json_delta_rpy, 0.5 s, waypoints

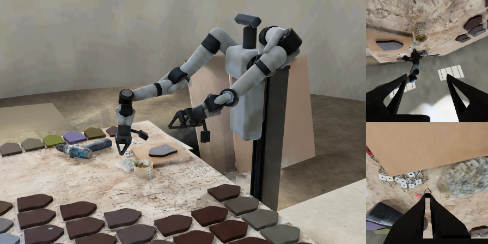R 565 -67 29, 15 -2 -99, 15 99 0, 10. L 400 223 239, 64 -53 -55, 74 62 26, 90. Camera 914 1700 824, -32 -88 -34, -94 34 0

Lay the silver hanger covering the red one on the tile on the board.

{"right": {"position": {"x": -20.5, "y": 11.7, "z": 43.6}, "rotation": {"roll": 0.1, "pitch": -0.5, "yaw": -18.5}, "grip": 0.09}, "left": {"position": {"x": -0.1, "y": -0.1, "z": -0.2}}}
